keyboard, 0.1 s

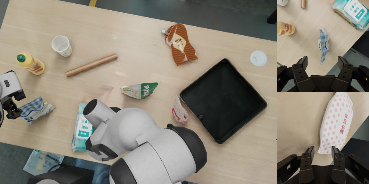R 0 1266 -1, 52 74 -43, 57 -67 -47, 38. L -433 1026 157, 0 100 0, 45 0 -90, 66. Camera 1300, 0 98 19, 100 0 0

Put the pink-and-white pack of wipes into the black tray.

R> f2 x1 L> x1
